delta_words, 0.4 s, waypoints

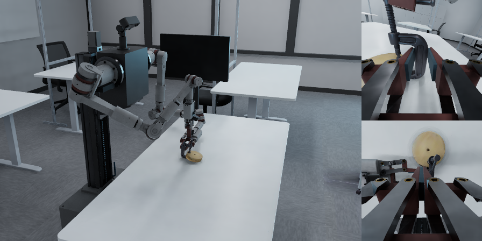R 48 734 1770, 1 100 -1, -34 0 -94, 0. L 18 800 1767, -36 12 -92, -92 -19 34, 22. Camera 865, 0 34 94, 100 0 0

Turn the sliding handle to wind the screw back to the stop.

R left 15 up 1 near 17 tipleft 1 L right 0 close 22
